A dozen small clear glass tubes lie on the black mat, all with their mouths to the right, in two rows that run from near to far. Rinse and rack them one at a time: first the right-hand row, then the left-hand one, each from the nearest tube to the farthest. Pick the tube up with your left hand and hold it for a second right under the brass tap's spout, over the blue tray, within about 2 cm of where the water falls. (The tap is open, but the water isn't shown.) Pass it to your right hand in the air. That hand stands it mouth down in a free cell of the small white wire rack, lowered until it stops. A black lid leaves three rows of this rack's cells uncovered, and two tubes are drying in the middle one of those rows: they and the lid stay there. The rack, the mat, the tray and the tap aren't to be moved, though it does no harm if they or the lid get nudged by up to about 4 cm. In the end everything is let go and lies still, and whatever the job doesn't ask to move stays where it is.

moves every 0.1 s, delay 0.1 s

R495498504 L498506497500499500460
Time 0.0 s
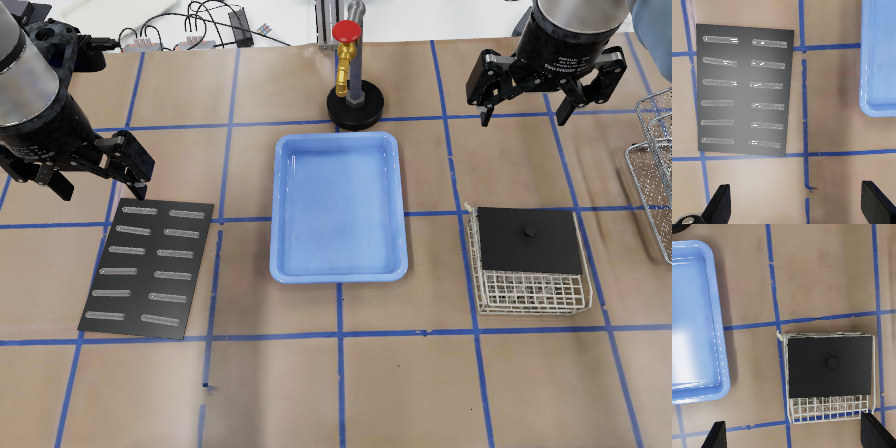C566 R554615334504600501600496495088 L427619312498600494600502499088

R490497508 L497512495500499500460
R476492520500498501500 L492526488501492500460
R463487530 L489539483501486501490
R446482544500496502500 L485551477502473501460
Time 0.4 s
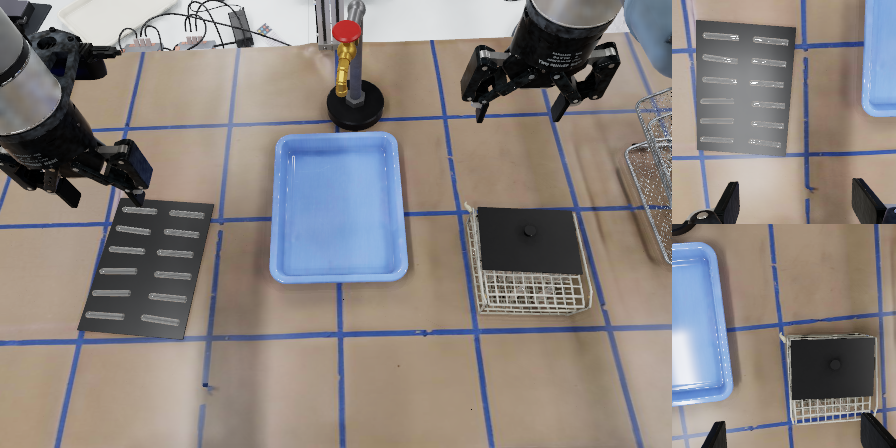C566 R552614336504600501600496496088 L426622311498600494600502501070

R433478554499496502500 L484560474503462501470
R428477557499495502500 L483566472503453502483
R428478557499495502500 L483569472503447502483
R435481550500496502500 L483571473503445501489
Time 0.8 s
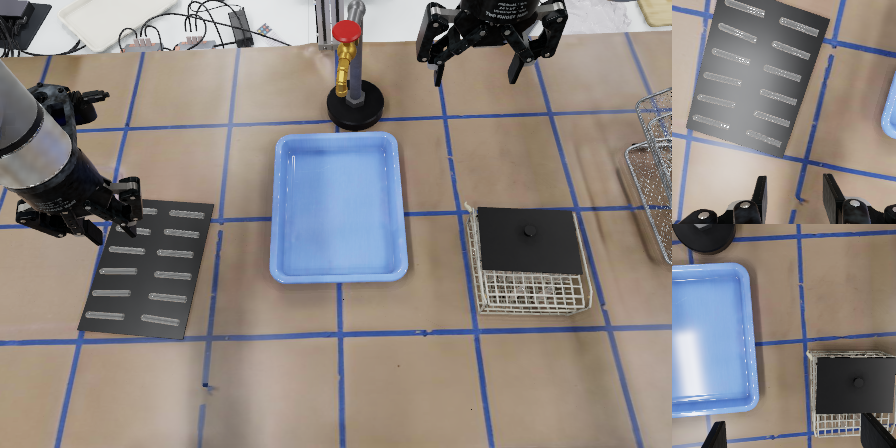C566 R537609348502600500600498499088 L422635305498600495596503529038

R444483543500496502500 L483572473503443501500
R457488533500497502500 L484573475504443501500
R468491524 L485573476503442501500
R479494515 L487574478503443500500
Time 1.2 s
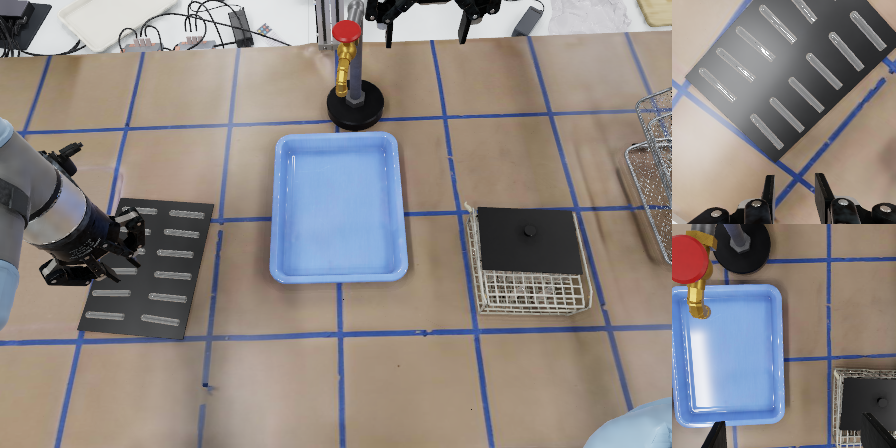C566 R524605359501600500600499502088 L418653299499600497572503569031

R487496509 L488575479503443500500
R493498505 L489576481503452500500
R496499502 L491578483502460500500
R498499501 L493572487501473500500
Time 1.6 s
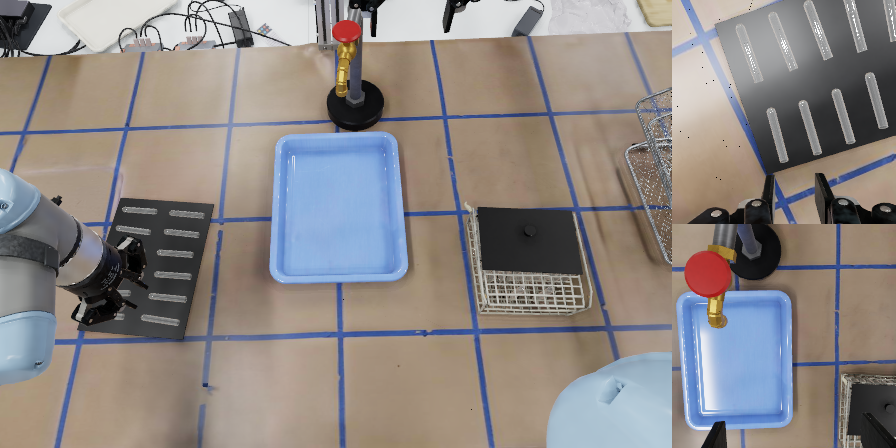C566 R520604361500600500600500503088 L414671294500600499533501594031

L495566490501483500500
L497552493501491500500
L498540496500496500500
L499526497
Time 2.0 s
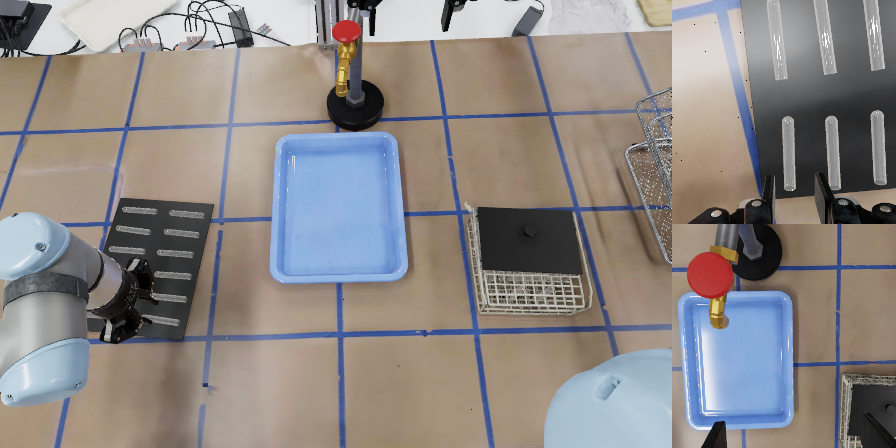C566 R520604362500600500600500503088 L413687291499600500516500599031

L500515499
L500508499
L500504500
hold
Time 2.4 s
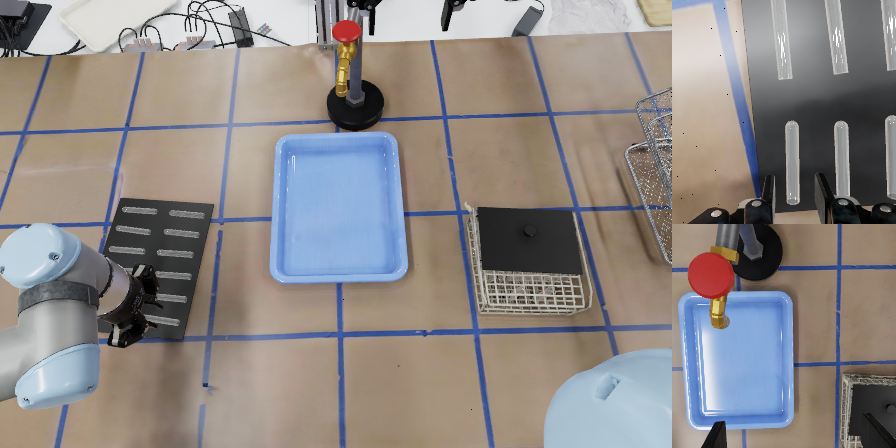C566 R519604362500600500600500503088 L413692291500600500515500599031

hold
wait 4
L499505500
L499511500
L499517500
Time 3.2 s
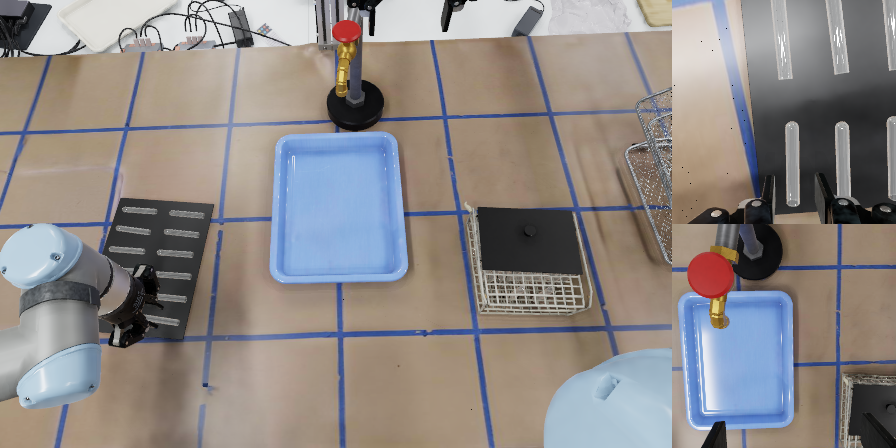C566 R519604361500600500600500503088 L413692291500600500515500599031

L499521500501499499500
L499521500
L500520500
L500516500
